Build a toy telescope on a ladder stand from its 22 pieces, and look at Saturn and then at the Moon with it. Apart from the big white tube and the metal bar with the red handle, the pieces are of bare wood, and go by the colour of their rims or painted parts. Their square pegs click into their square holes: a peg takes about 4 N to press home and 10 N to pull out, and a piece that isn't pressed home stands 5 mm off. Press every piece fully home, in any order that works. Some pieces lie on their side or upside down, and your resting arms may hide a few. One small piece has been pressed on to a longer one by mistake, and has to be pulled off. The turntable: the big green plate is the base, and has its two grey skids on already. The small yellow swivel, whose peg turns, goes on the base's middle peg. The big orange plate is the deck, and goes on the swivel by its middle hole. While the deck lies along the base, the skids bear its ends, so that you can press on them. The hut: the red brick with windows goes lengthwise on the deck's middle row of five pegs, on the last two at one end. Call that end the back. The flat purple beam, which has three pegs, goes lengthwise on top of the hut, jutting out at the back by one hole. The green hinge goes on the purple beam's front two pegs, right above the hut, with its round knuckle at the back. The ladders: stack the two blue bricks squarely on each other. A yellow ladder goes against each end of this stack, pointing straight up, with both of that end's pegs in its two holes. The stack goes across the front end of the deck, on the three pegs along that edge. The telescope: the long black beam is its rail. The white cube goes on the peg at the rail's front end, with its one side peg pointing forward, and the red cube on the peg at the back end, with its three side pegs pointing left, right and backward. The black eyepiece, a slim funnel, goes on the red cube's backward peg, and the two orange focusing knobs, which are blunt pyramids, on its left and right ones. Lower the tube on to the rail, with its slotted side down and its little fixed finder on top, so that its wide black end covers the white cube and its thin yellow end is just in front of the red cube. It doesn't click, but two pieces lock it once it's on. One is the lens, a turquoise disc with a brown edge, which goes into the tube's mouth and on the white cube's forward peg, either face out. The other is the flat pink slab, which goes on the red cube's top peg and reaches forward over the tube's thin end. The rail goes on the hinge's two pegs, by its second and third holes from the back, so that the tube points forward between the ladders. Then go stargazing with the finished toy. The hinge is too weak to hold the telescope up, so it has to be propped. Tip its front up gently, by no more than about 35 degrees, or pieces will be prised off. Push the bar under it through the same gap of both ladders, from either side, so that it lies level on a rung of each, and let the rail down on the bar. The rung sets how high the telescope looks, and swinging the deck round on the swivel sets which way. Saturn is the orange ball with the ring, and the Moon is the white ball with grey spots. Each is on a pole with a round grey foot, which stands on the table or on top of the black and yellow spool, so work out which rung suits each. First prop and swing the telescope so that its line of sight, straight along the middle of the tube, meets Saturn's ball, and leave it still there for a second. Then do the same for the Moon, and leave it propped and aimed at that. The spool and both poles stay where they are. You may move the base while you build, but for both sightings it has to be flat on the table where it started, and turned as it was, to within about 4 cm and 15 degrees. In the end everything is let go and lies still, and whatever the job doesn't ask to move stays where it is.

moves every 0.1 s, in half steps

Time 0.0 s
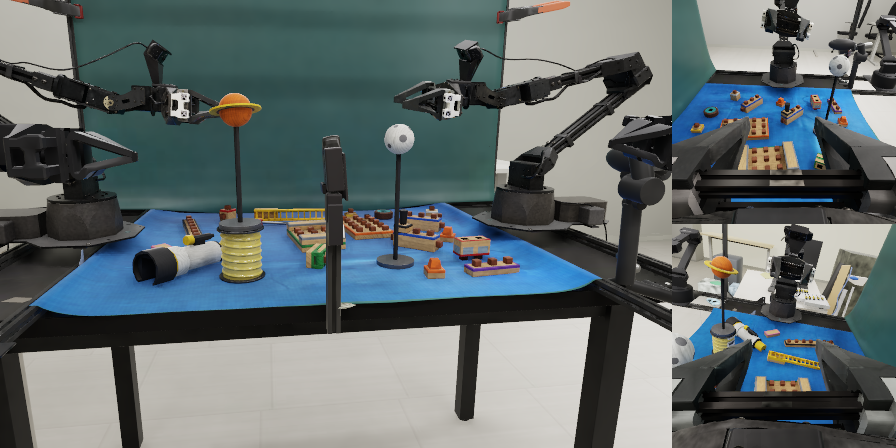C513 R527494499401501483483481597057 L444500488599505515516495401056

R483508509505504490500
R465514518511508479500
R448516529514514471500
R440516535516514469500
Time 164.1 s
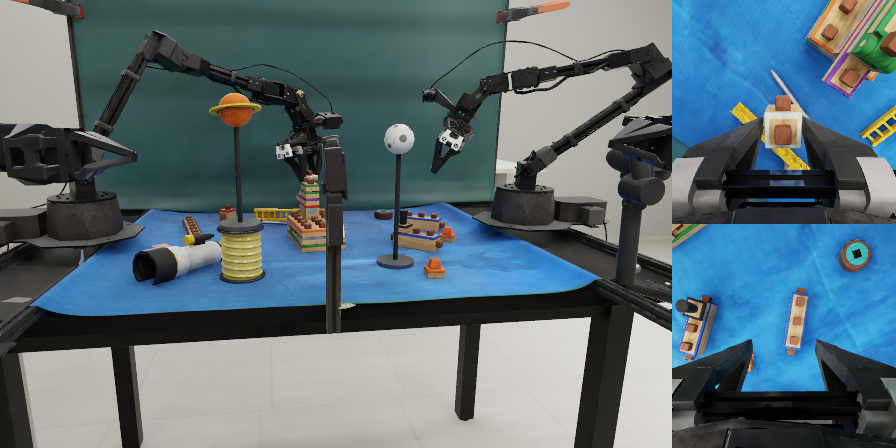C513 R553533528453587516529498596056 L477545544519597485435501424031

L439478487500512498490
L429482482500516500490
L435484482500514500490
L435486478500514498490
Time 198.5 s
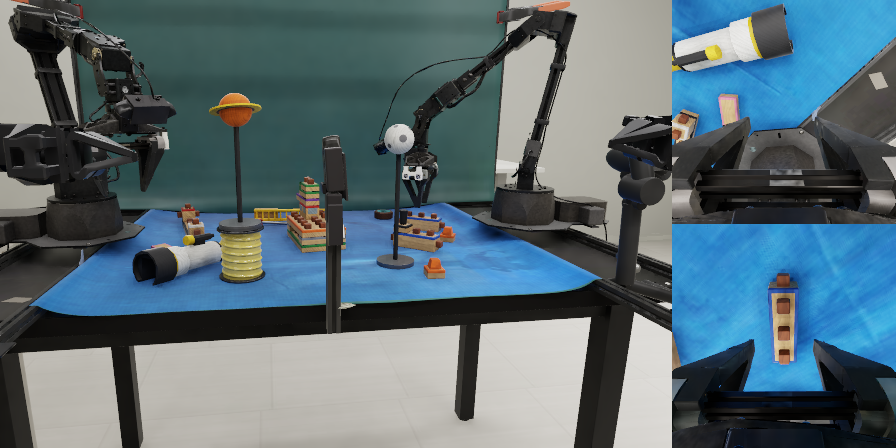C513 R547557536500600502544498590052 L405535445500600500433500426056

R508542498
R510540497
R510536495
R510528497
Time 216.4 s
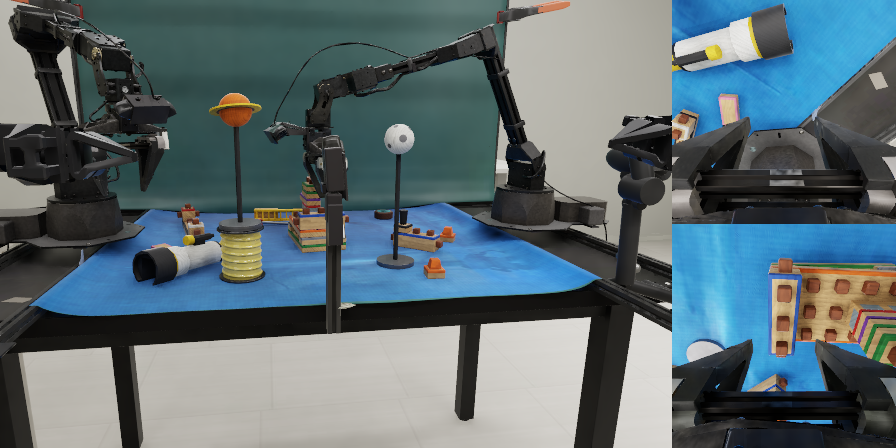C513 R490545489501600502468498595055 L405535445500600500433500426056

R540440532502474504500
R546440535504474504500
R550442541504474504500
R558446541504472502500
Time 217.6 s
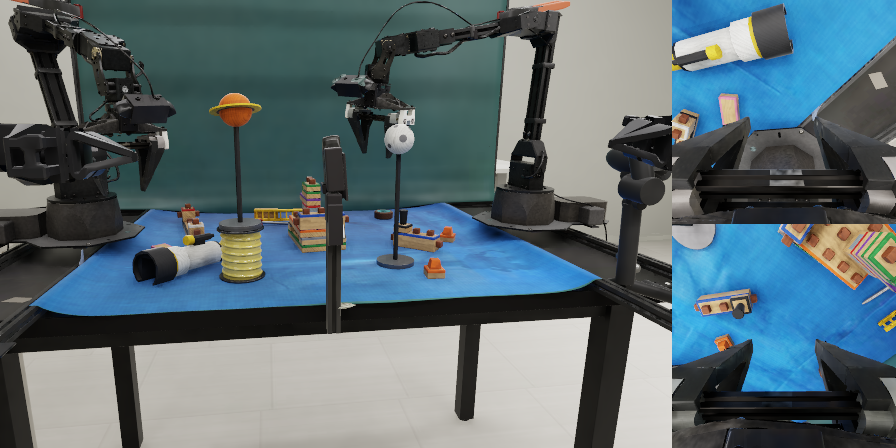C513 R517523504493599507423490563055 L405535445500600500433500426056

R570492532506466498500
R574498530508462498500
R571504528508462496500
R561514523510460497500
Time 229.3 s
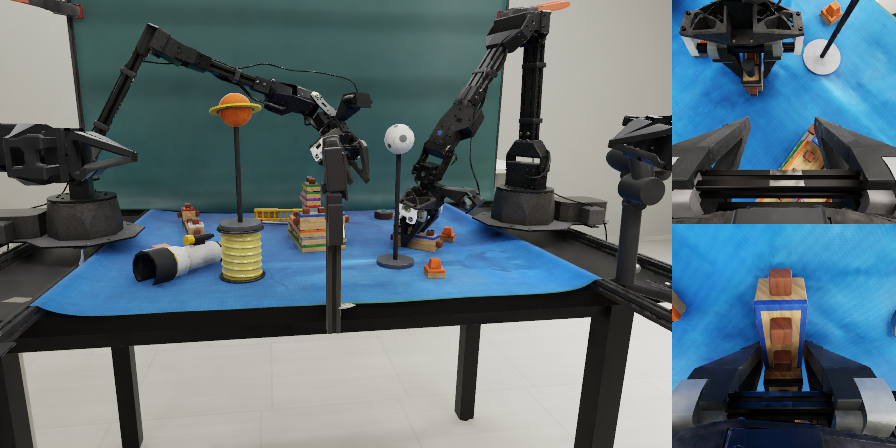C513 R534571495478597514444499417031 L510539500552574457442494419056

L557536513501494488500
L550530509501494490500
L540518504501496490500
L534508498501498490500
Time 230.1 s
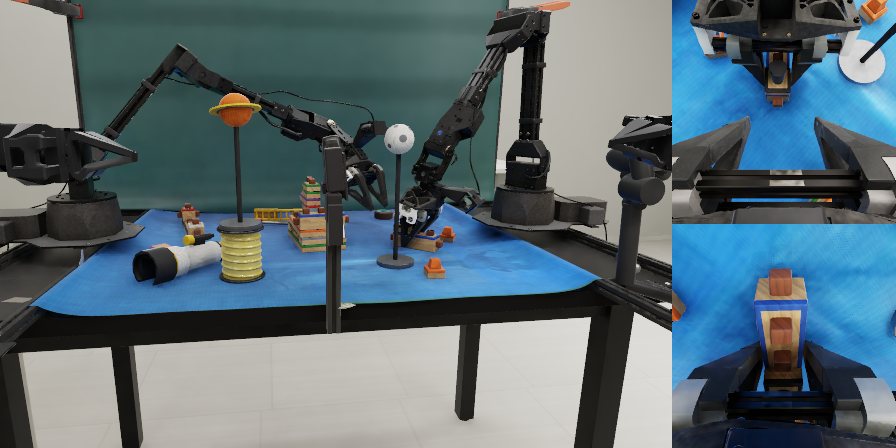C513 R534571495478597514444499417031 L520552502556573460445497417056

L518490495500498492500
L518488495500500492500
L518486493500500492500
L516486495500500494500
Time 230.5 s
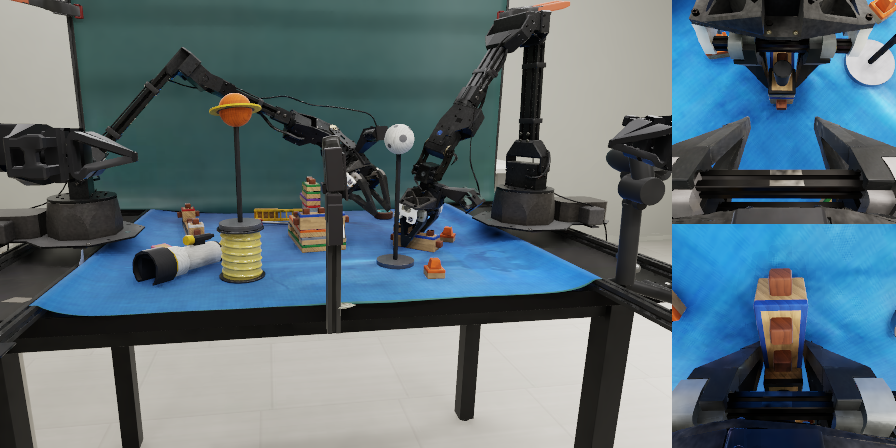C513 R534571495478597514444499417031 L522555502557572461446498416056

L512482493500500494500
L510478493
L508474494500500494500
L506476496
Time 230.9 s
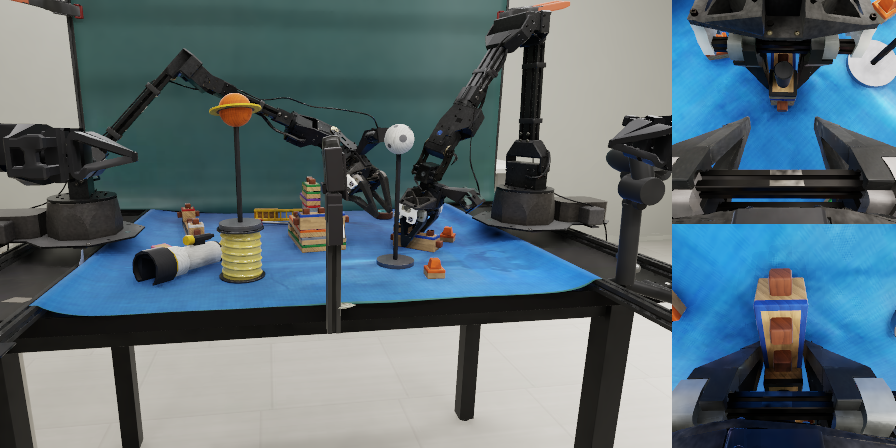C513 R534571495478597514444499417031 L522555502557572461446498416056

L506474496
L506476494
L506476494
L506476498
L504480500
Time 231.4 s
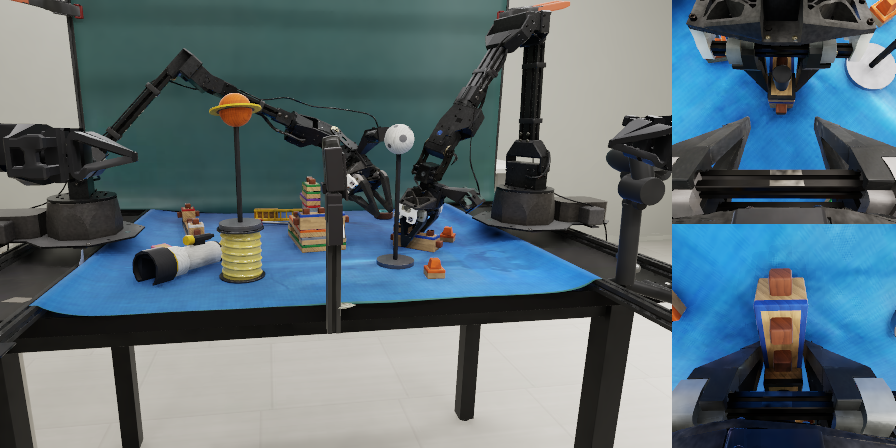C513 R534571495478597514444499417031 L523555501558572461446498416056

L502480502
L502484502
L502488502
L500496502
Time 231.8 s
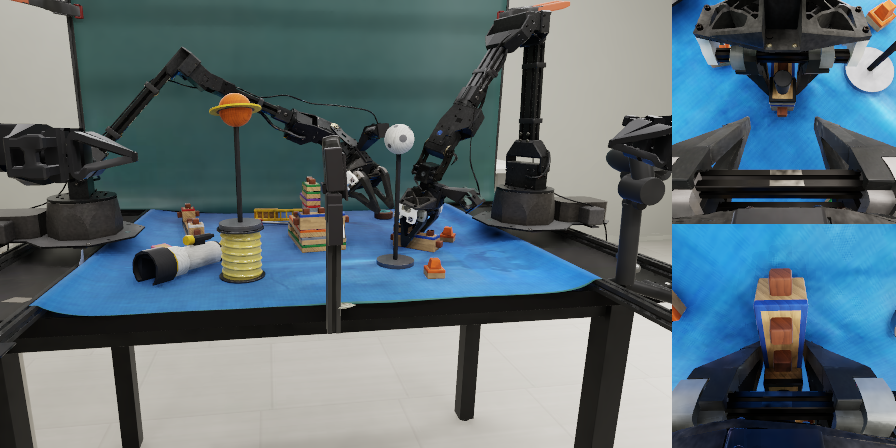C513 R534571495478597514444499417031 L523553501558571461446499416056

hold
hold
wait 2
L515512491500502500494
L525524481498502500494
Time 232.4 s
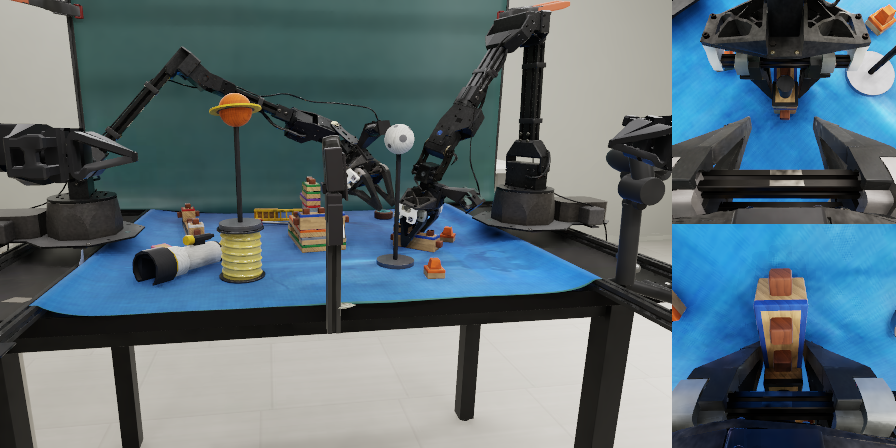C513 R534571495478597514444499417031 L525551502560570461445501416052

L523536481
L517554477498502506500
L517554481498500506500
L515554485498500506500
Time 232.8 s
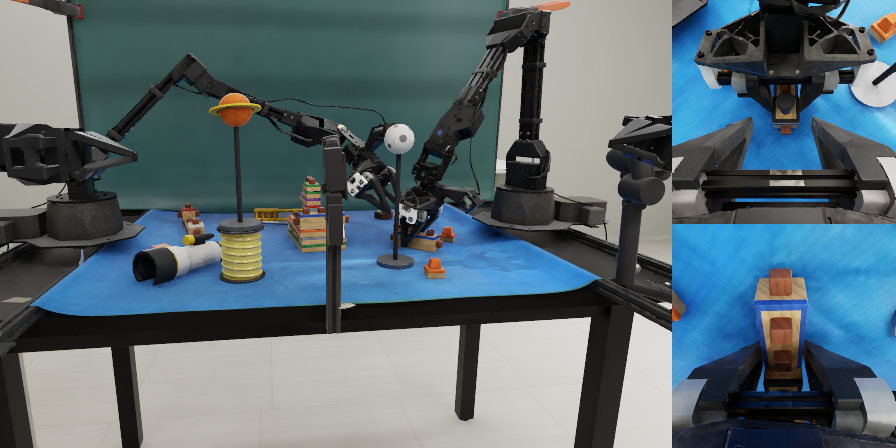C513 R534571495478597514444499417031 L529553499560569461444501417051

L509548486498500506500
L505546488498500506500
L505546488498498506500
L507546488498498506500
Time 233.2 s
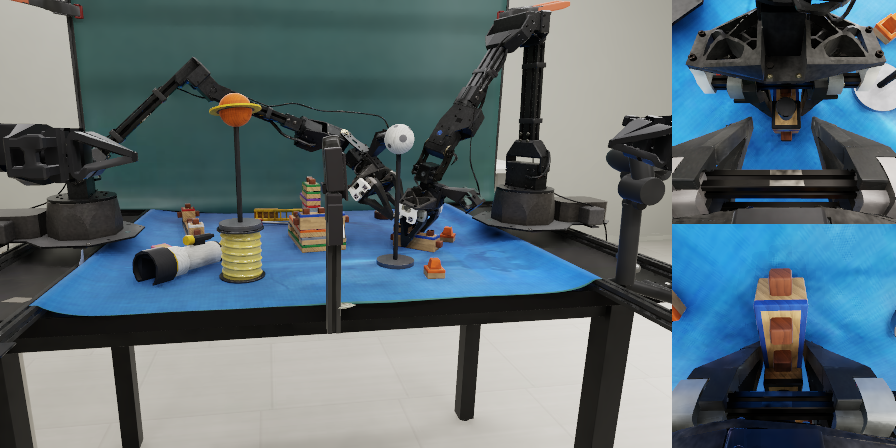C513 R534571495478597514444499417031 L530556498560569461444502417051

L507546486498500506500
L507546486498500506500
L503542490498500506500
L498538494498500506500
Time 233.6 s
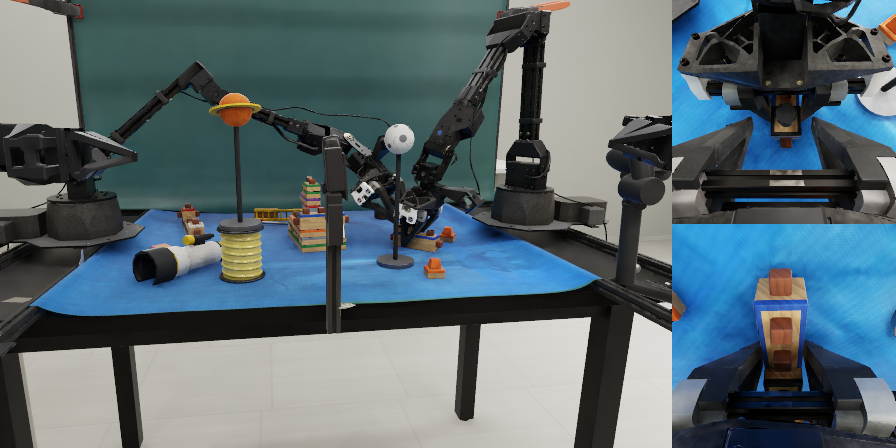C513 R534571495478597514444499417031 L532557497560569461444502417051

L496536492498500508500
L496536494498500508500
L496534496498498506500
L494536494498500506500
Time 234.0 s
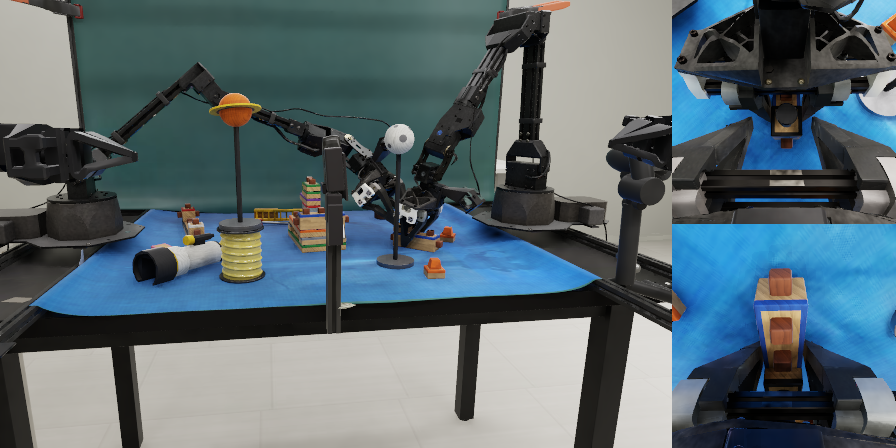C513 R534571495478597514444499417031 L532559497560570461444501417051

L496528496
L496520496
L498510498
hold
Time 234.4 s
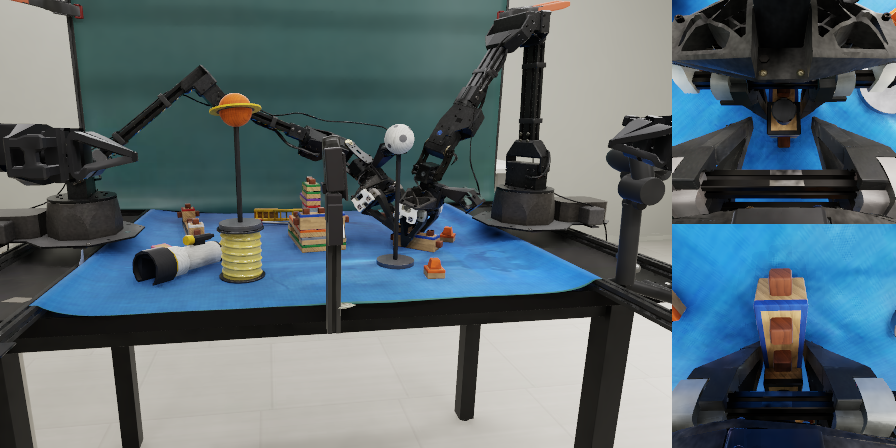C513 R534571495478597514444499417031 L532561496559570460444500417051

hold
hold
L498502500498498500470
L500500500498498500470
L498500500500500500482
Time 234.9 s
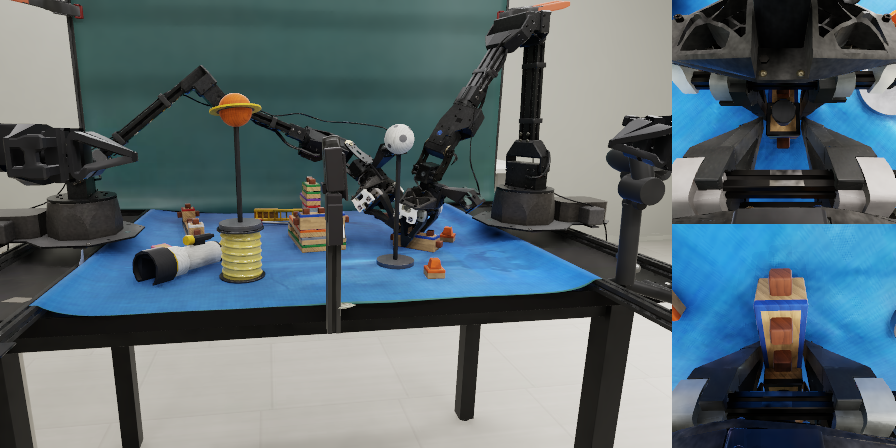C513 R534571495478597514444499417031 L532562496559570460445499417030

L498500502500500500490
L498502500500500502490
L498500502500500502490
hold
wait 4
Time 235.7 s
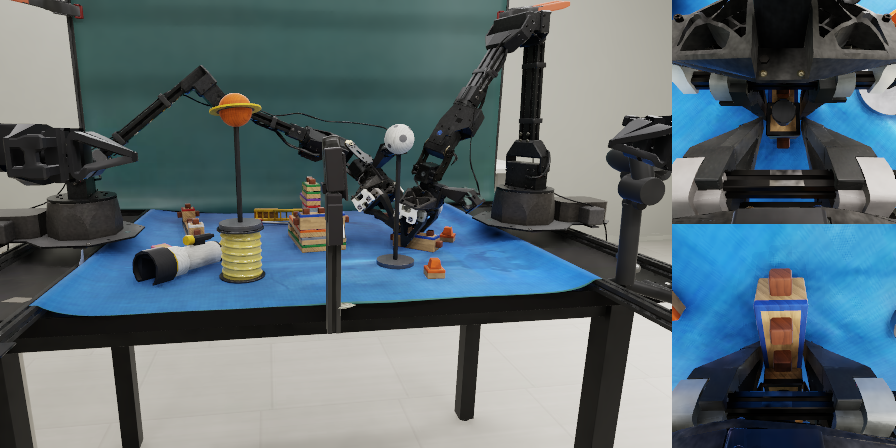C513 R534571495478596514444499417031 L532562496559570460445499417030

L502494502
L500492502
L500484502
L502480502
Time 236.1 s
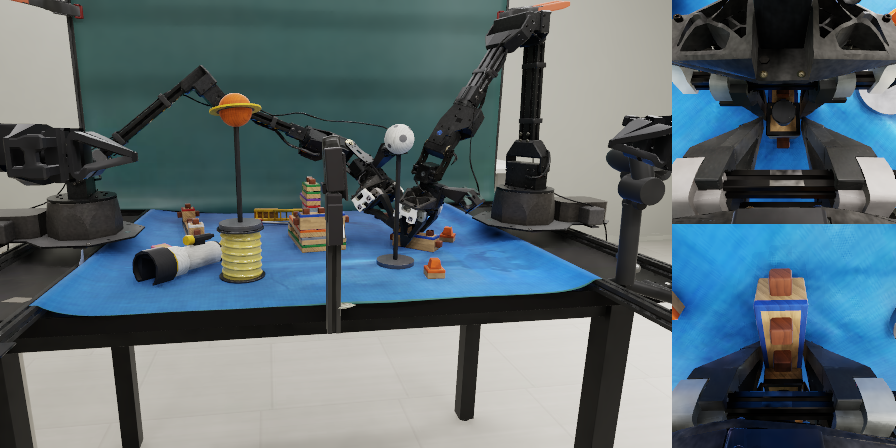C513 R534571495477596514444499417031 L532561496558571460445498417030

L500478502
L502474502
L502464502
L502456502
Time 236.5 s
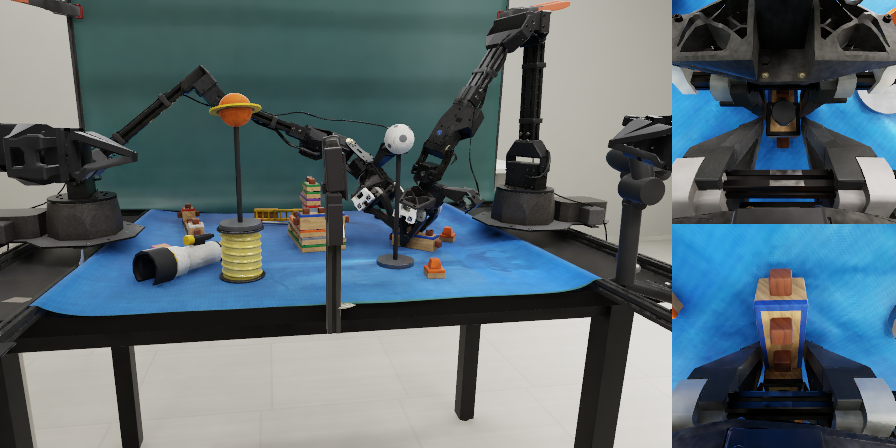C513 R534571495477596513444498417031 L531561496557572460445497417030

L504450502
L504444502
R504502502 L506436502502500492490
R506502502 L506430502502500492490
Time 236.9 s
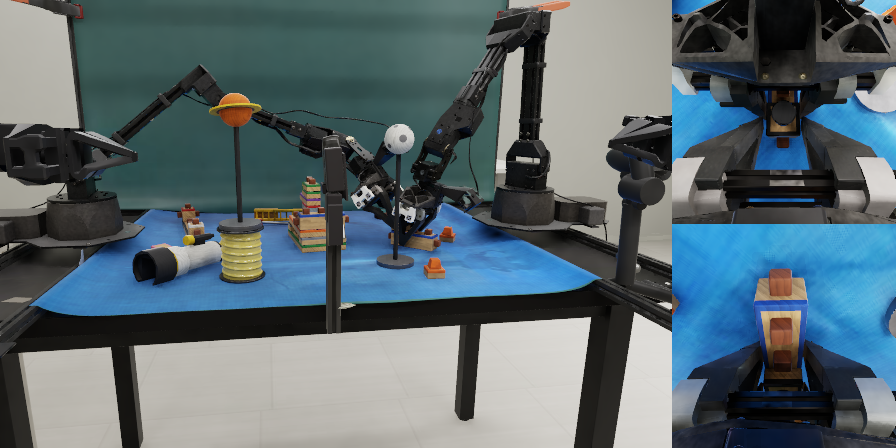C513 R533570494476596513445497417031 L531561495555573460445496417030

R506504502 L508422502501500490490
R508506502 L510416503501500490490
R510508505 L510420503501500488490
R510508505 L512422503501500488490
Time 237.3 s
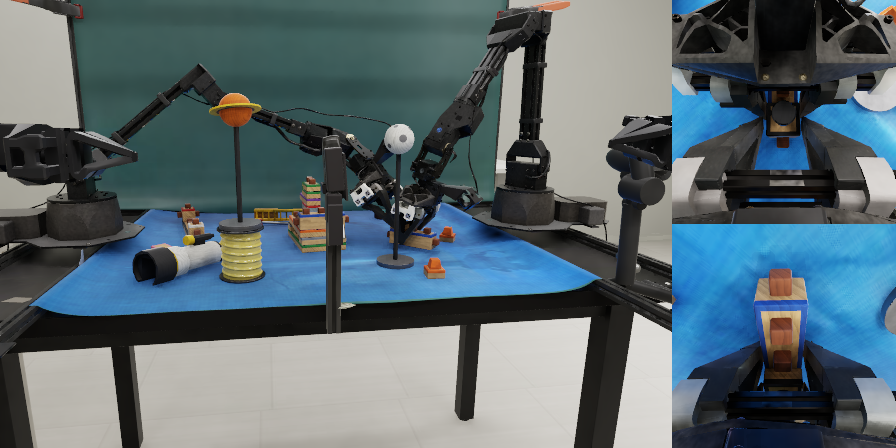C513 R532569494475596513445497417031 L530560495554574459445495417030

R512508507 L514422503503500486490
R512508507 L514422505503500486490
R512510505 L514422503501500486490
R512510505 L514424503501500486490
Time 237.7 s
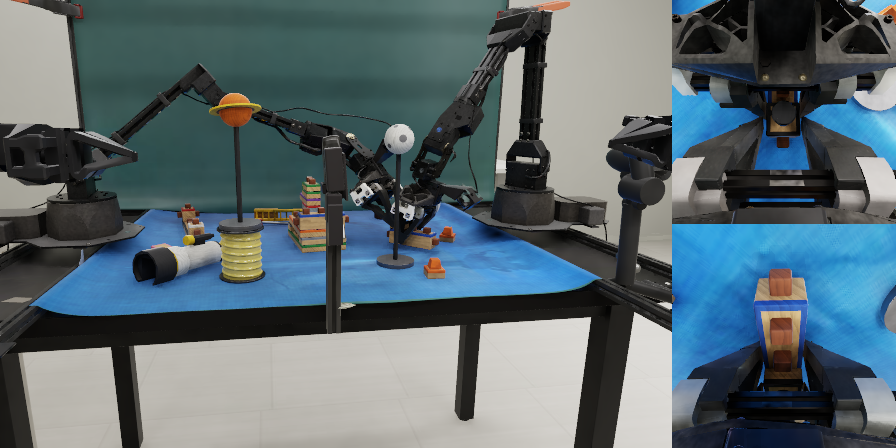C513 R532569494475596513445496417031 L530560495554574459444495417030

R512510505 L514424503501500486490
R514510505 L514426503501500486490
R514510505 L514426503501500486490
R512510507 L512436503503500488490
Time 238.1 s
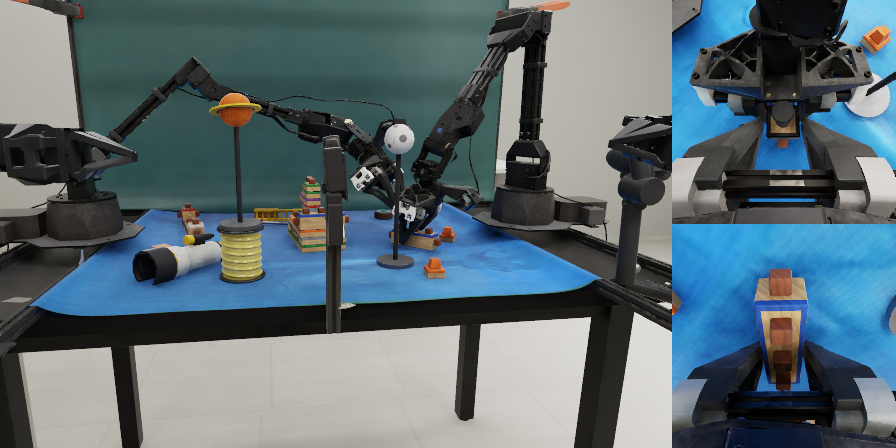C513 R534570495477596513444498417031 L531548496558570459444499417031

R504506502 L506498498
R502504502 L498538498
L496558496497500510490
L496558496497500510490
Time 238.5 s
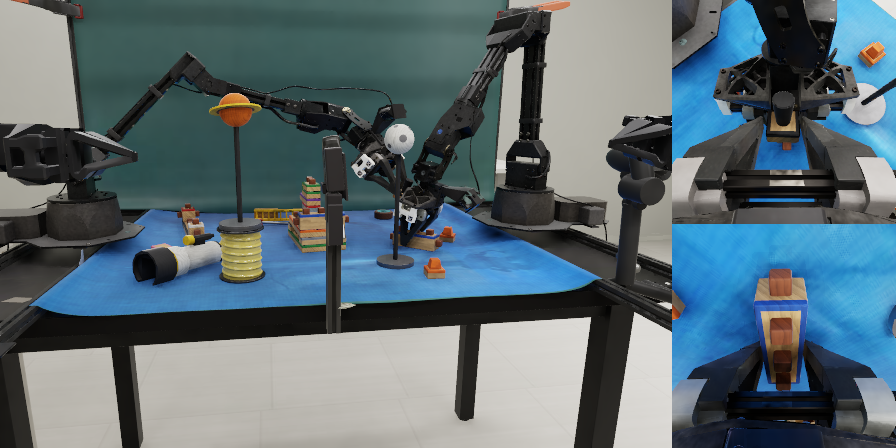C513 R534571495478597514444499417031 L532543497561569460444501417030

L496556496498500508490
L496548496500500508490
L492546494500500508490
L492538494500502508490
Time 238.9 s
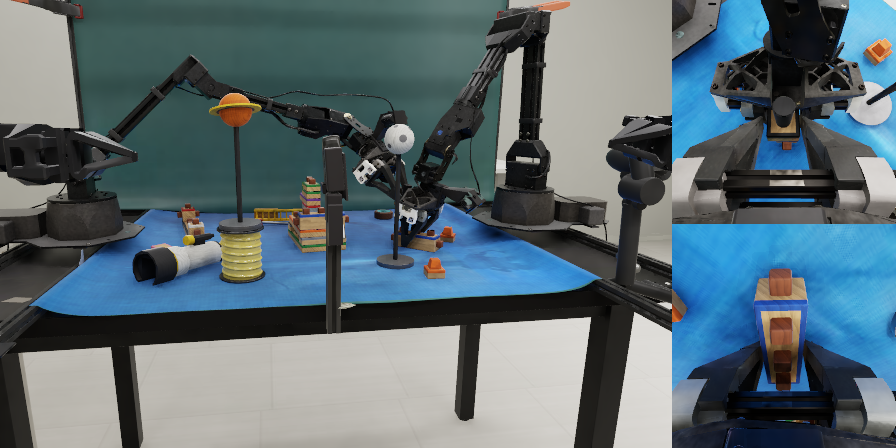C513 R535571495478597514444499417031 L533547497561569461445500416030

L492524494500502506490
L494516492
L496508496
L498502494
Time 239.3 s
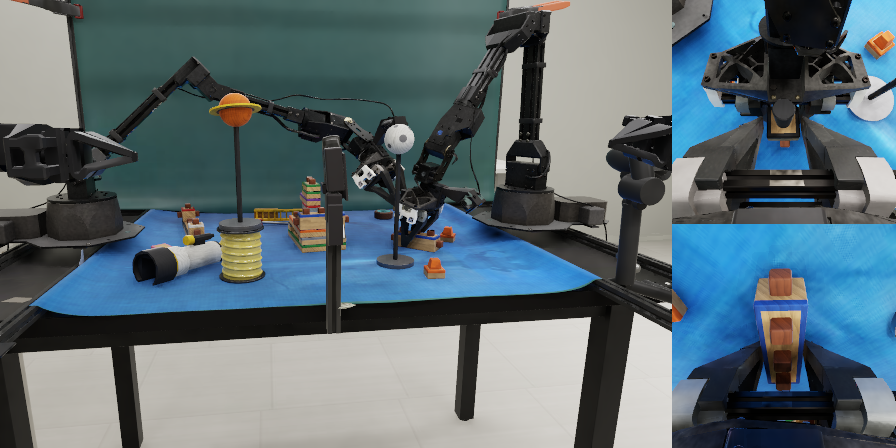C513 R535571495478597514444499417031 L532549497559570460445499417030

L498500496
hold
hold
hold
hold
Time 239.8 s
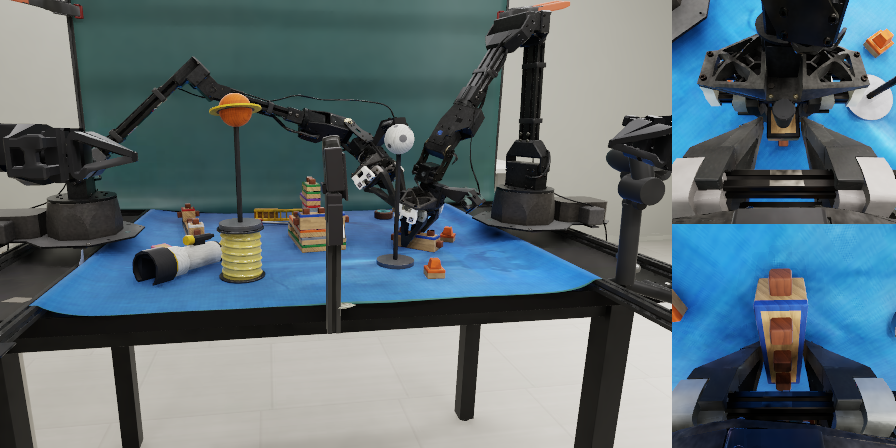C513 R535571495478597514444499417031 L532550496558571460444499417030

L500496498
L502496498
hold
L502494498
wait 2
R511490491 L485504513
R523480483 L470512528
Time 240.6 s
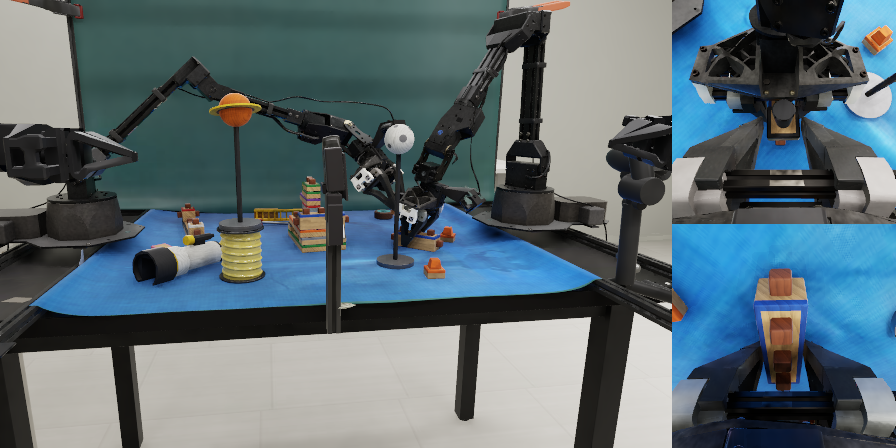C513 R535570495478597514443499418031 L530552496557571459444498417030

R532468472498504502490 L471514558500492498490
R538466464498506502490 L481504589500484496490
R534468464496506502490 L486500605502480496490
R536470464496514502490 L486506615502478498490
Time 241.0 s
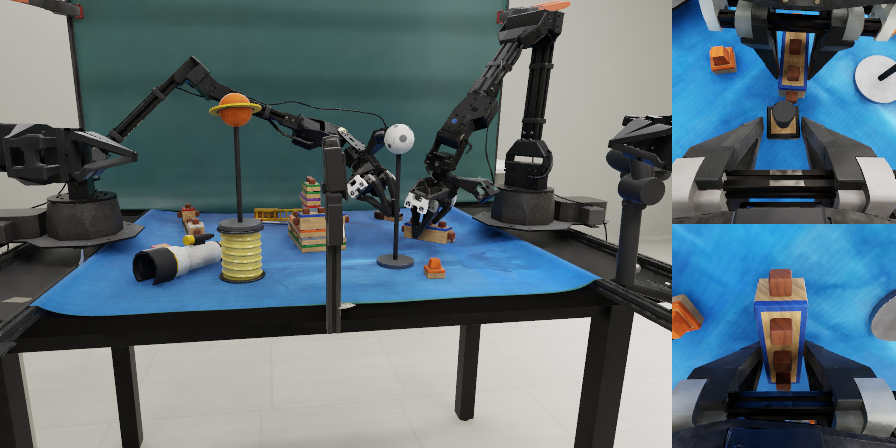C513 R540565490477596514439497421031 L528555503559571462448498415030

R536468462494522504490 L486516615500478498490
R536468460494522504490 L488522613500478498490
R538466458492524504490 L486536611500480498490
R540466460490526501490 L486540611500480498490
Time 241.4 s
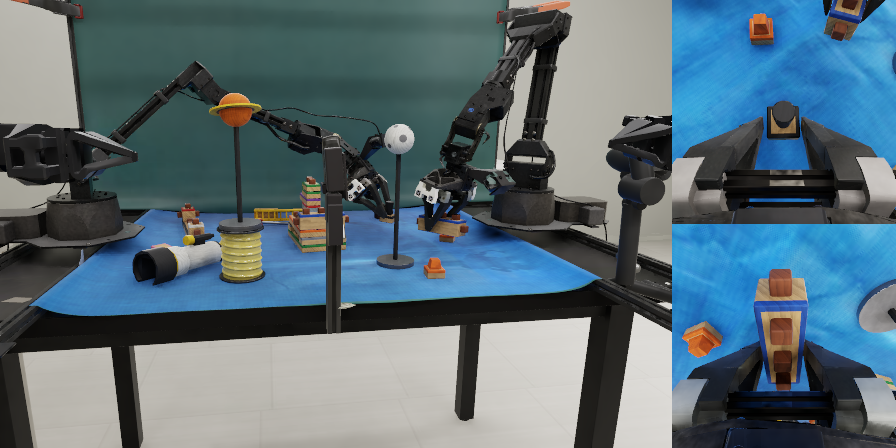C513 R547559485478597514426493433031 L526560516563571467456498410030

R536466462490524501490 L486540603502480498490
R540462458488528503490 L488546577502486498490
R549458455488532503490 L491552554502490498490
R553454453486534503490 L494536538500494498490
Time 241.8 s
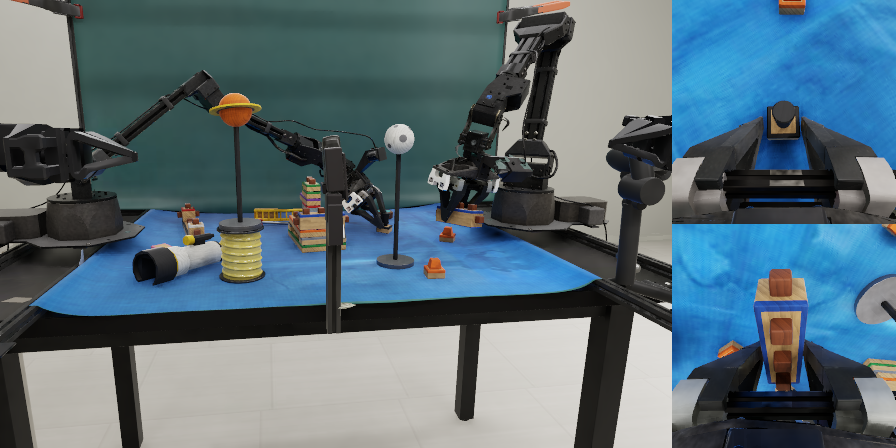C513 R555553479480597513414488450031 L525567524565570471461498408030

R552456459486536501490 L494516534
R548460465486536499490 L492510532
R546462469486538499490 L490512532
R542464474488538497490 L490510532
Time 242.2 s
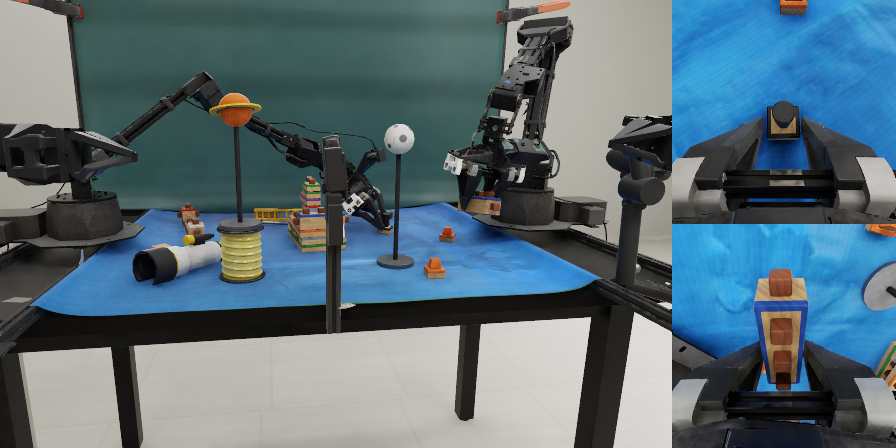C513 R563547475483598511404486475031 L526568524565570471461498408030

R540464474486538497490 L490510532
R535466478488536497490 L490510530
R533470480488536495490 L488508529
R529470480488538495490 L491508524
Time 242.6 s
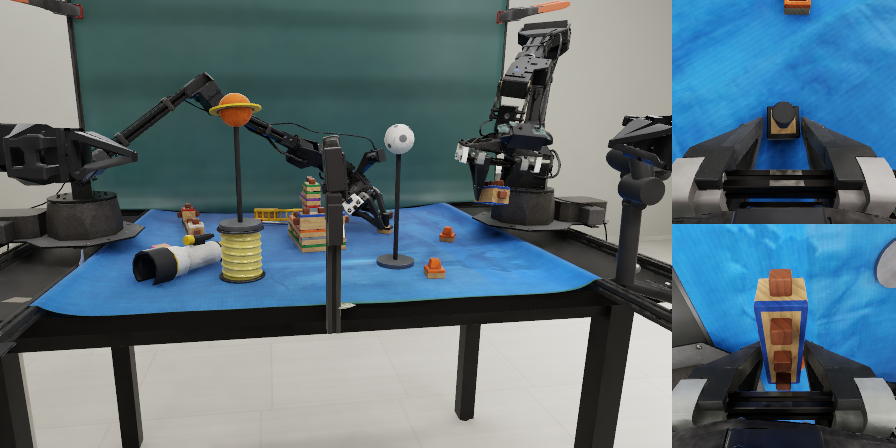C513 R569543474488599509401487502031 L526568525566569471461499408030

R525470479488538495490 L491508520
R523470479488538493490 L493506514
R521472481488536493490 L493508510
R515478483490522495490 L494508508
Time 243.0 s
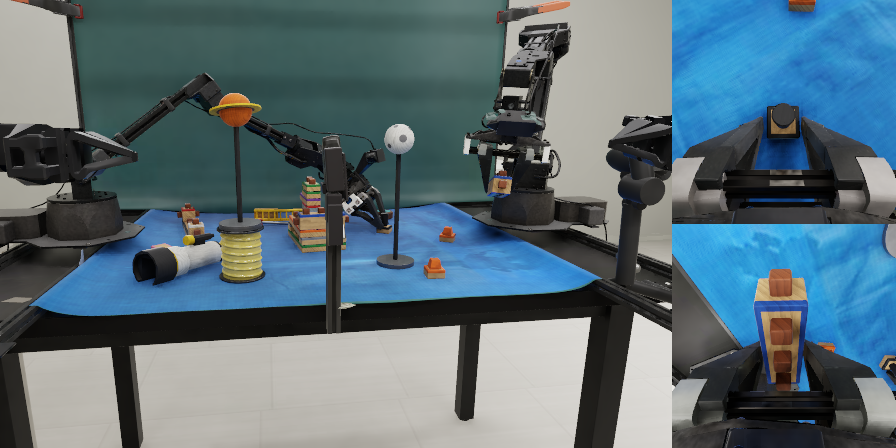C513 R573539473493600506404492526031 L526568526566569472462499408030

R511480485492520496490 L494508508
R509480484492524496490 L494508508
R507480486492526496490 L493508510
R507480486492526496490 L496506508
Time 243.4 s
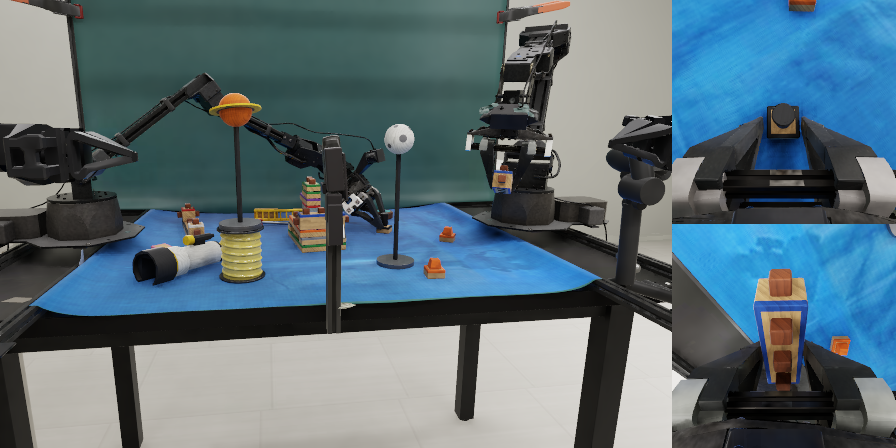C513 R575537472497600504409495540031 L526568526566569472462499408030

R505478486492530496490 L496508506
R505480486492526496490 L494508508
R503484486494514498490 L494506508
R501488488496506500490 L494508508
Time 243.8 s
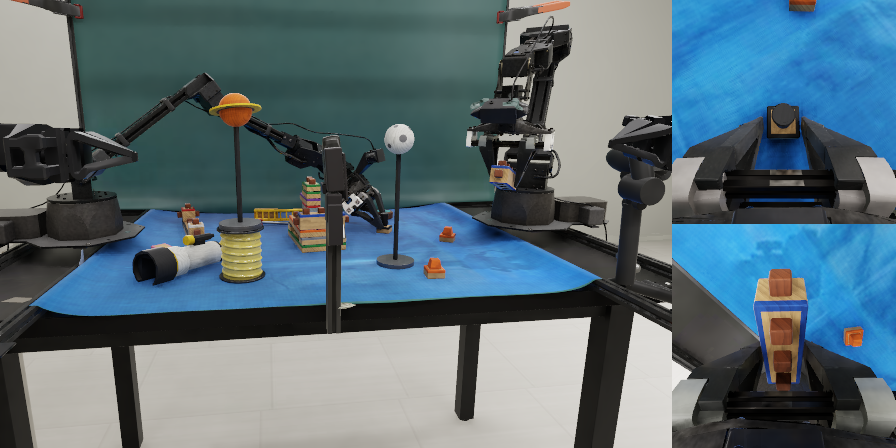C513 R576535472499600502415498552031 L526568526566569472462499408030

R499490488 L496508506
R499492488 L496506506
R499492488 L496506508
R499492488 L494506508
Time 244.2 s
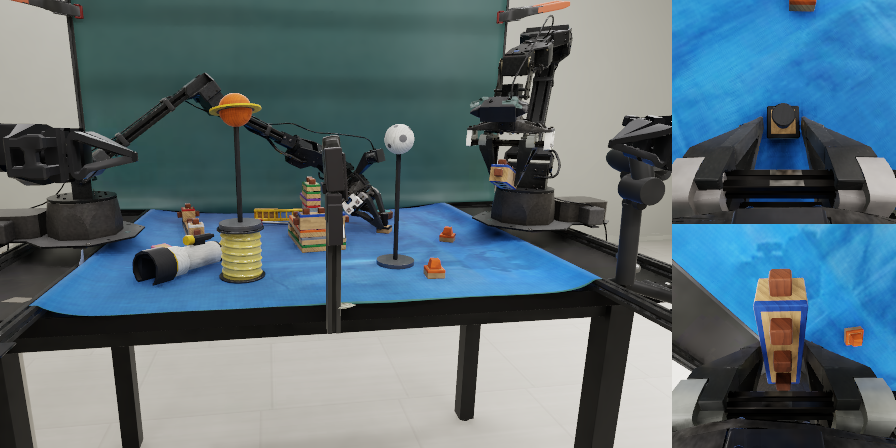C513 R576534471499600501415499553031 L526568526566569472462499408030

R500496492 L494506508
R500498494 L494508508
R500500496 L494508506
L496506506
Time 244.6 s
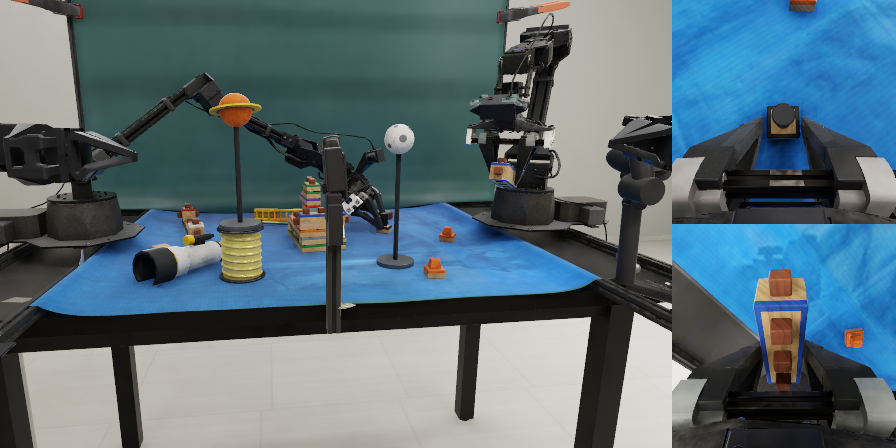C513 R575534470499600501415499553031 L526568526566569472462499408030

L494506508
L494506508
L494506508
L494506508500498502514
L494508506500498502513
L496502506500498502509
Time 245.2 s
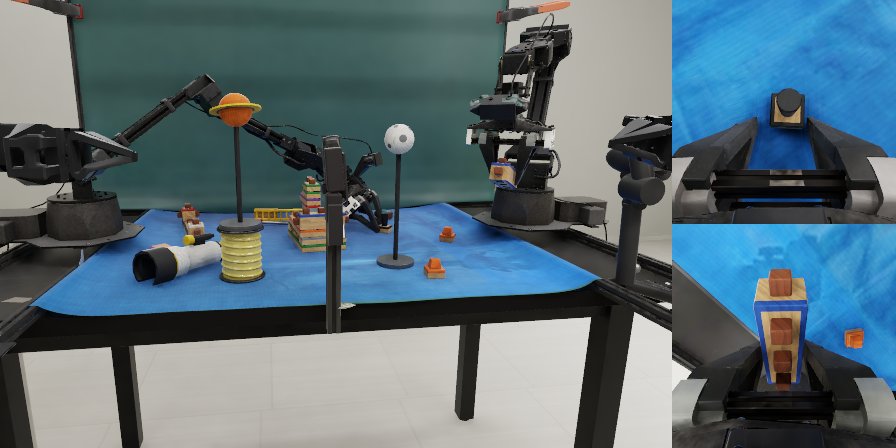C513 R575534470499600501415499553031 L524570530565571473463499407041

L507488488
L509488478
L509490480
R493486516500502500490 L501480486
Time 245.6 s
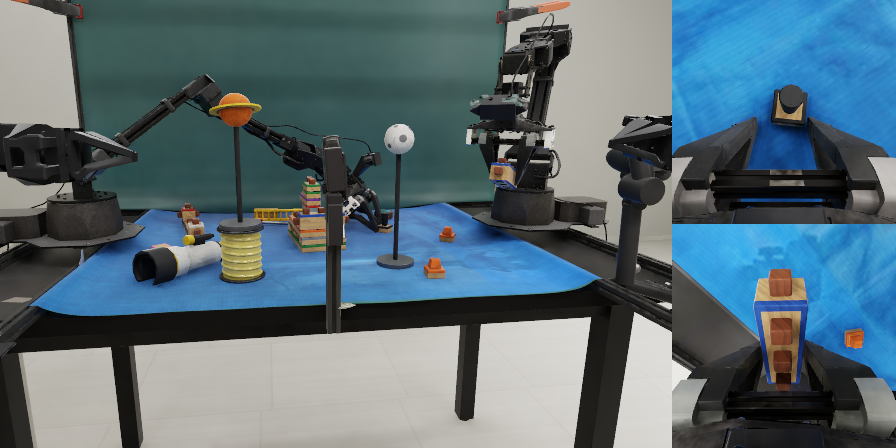C513 R575534470499600501415499553031 L523570530566571474464499407042

R484474531500504500490 L493470490
R475460551502510500490 L484464495
R470454562502514498490 L484458503
R473458557502512498490 L488454507
